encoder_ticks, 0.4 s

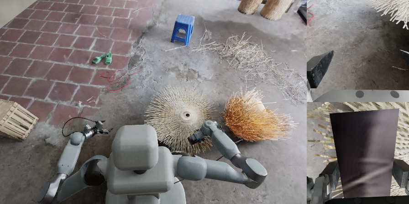R joints 61 -12 -119 113 -20 3 -63, 284 -444 259, 10 2 -99, 93 35 10, 70. L joints 90 -37 -40 -102 -30 13 41, 430 291 297, 59 -59 -56, -71 -71 0, 101. Camera -136 -48 1554, 52 -3 -85, -5 -100 1
2747,1913,691,3335,1821,2077,1335,70,3069,1627,1587,892,1704,2197,2520,101

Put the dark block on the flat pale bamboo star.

2739,2168,614,3228,1992,2059,1459,30,3069,1627,1587,892,1704,2197,2520,101
